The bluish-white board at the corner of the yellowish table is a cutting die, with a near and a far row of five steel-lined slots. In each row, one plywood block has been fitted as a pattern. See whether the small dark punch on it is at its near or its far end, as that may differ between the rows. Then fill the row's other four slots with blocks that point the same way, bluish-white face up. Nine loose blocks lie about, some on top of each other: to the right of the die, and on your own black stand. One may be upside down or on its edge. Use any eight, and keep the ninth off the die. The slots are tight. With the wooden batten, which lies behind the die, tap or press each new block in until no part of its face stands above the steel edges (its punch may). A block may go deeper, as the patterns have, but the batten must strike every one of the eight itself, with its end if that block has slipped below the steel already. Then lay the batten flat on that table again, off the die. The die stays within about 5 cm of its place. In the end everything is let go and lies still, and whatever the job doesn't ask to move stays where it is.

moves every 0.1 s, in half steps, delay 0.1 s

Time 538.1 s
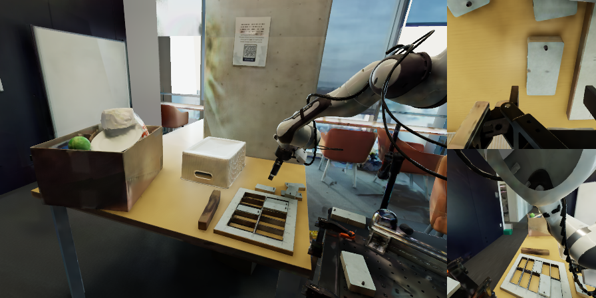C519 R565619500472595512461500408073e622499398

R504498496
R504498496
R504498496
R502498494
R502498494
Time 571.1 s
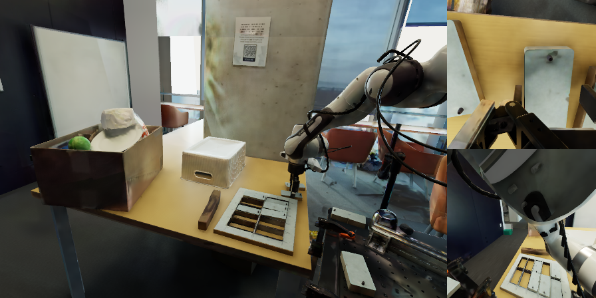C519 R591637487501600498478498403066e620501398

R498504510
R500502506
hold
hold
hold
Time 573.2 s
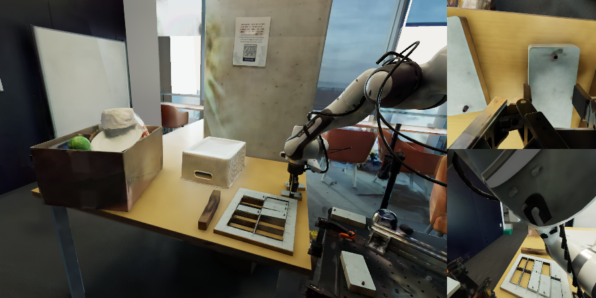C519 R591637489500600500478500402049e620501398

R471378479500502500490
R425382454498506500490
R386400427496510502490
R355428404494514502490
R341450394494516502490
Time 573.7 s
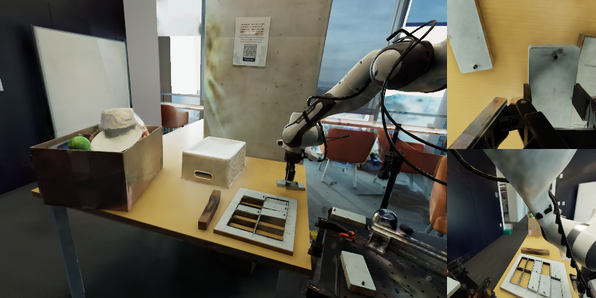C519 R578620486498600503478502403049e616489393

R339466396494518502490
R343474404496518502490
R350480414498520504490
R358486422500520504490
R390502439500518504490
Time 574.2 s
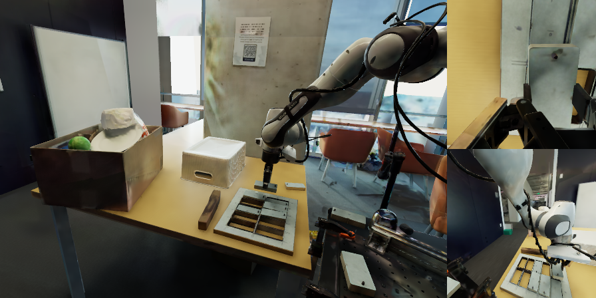C519 R548617469496600502472501404049e605485387

R417516454500514502490
R453536475498512502490
R474552491498512500490
R486560502500510500490
R486560508500510502490
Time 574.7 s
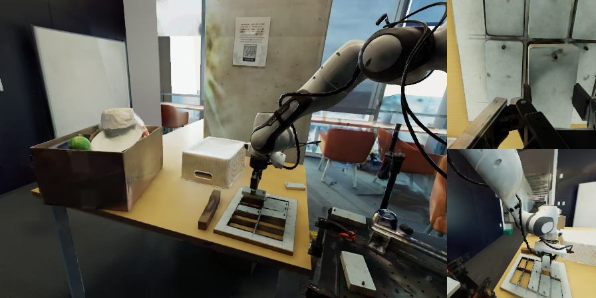C519 R539622462496600501469500405049e599487385

R484542510500508502490
R482522512500508502490
R480506511500508500490
R480496511500508500490
R482496510500508500490
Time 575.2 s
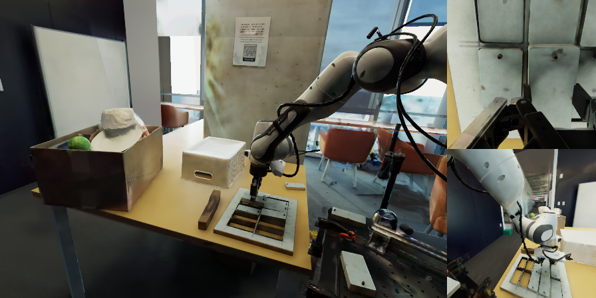C519 R539628462495600502469500405049e598492386

R486498504500506500490
R492502498
R498504496
R502502496
hold
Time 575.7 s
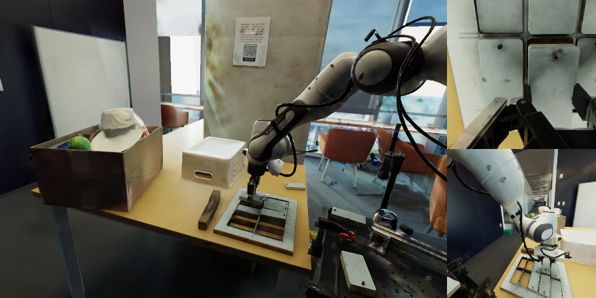C519 R537628463495600502466500406049e598493386

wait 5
R500504498
R500510498
R500512498
R500514498
R498510500
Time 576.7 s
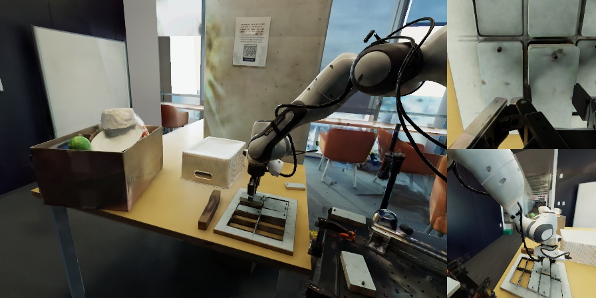C519 R537629463495600502466500406049e597494386

R498508502
R496504504
R496504504
R496504504
R496504504
R498504502
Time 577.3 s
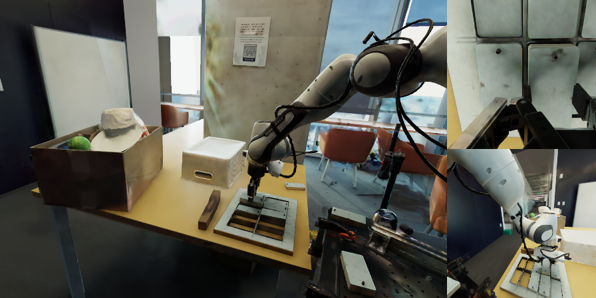C519 R537630463496600502466500406049e597494386

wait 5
R498500500
R498502500
R500504500
R502506500
R504508500
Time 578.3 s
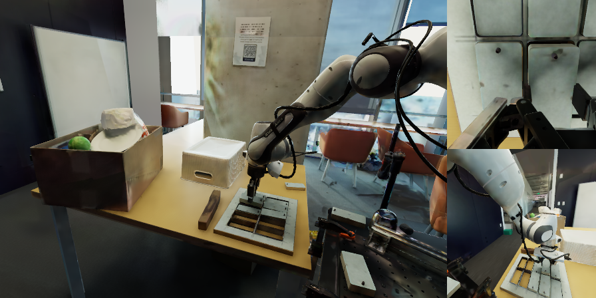C519 R537630463495600502466500406049e597495386

R506510498
R506510500
R504508500
R504508500498500498490
R504510500498500496490
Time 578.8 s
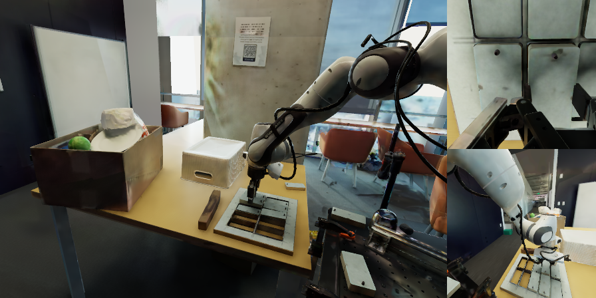C519 R537632463495600502466500406049e597496386

R502512500496500492490
R502514500496500490490
R502510500496500490490
R502508500496500492490
R502508500498502494490
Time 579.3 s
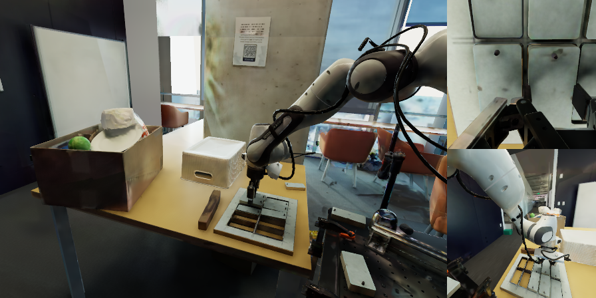C519 R537633463498600501466500406049e596498386

R502508500
R502508500
R502508500
R502508500
R502508500
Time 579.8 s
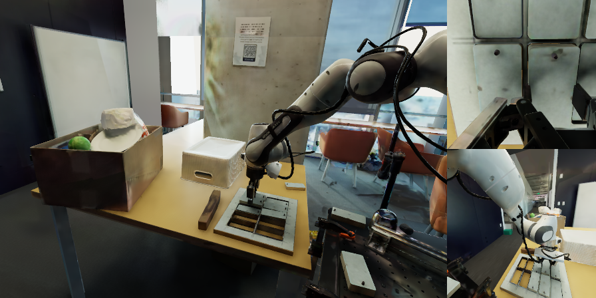C519 R537633463499600500466500406049e596498386

R502508500
R502508500
R502508500
R502508500
R502508500
R502508500500500500514
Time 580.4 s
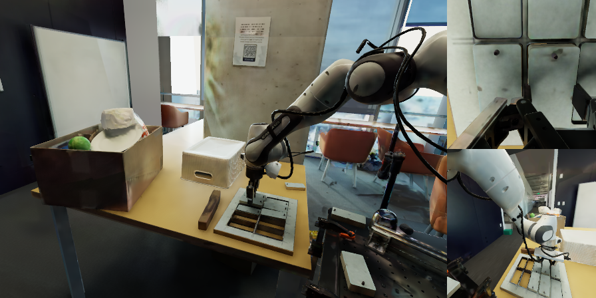C519 R537633463500600500465500406049e595499386

R502508500500500500512
R502508500500500500512
R504506504502500500508
R506502512
R508502512
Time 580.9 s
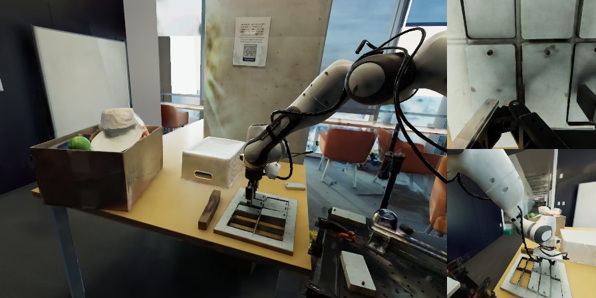C519 R537633462500600499465499406061e595497385

R508502512
R508502512
R508502512
R508502512
R508502512
R508474512
R508446510
R508414486
R507382462
R513372406500500498500
R518378354496500494500
R523388315496498492500
R530394297496498492500
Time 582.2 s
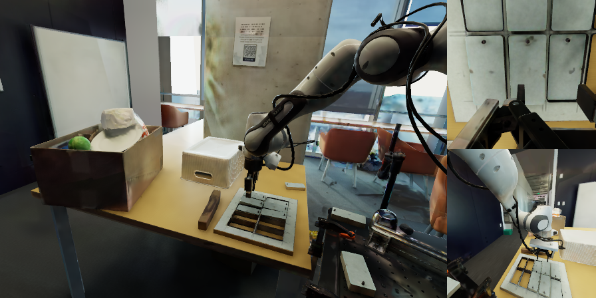C519 R534619455500600500465500406061e595485380

R536398293498498492506
R544396295498500494506
R547396301498500494506
R549396303
R547396305500500494500
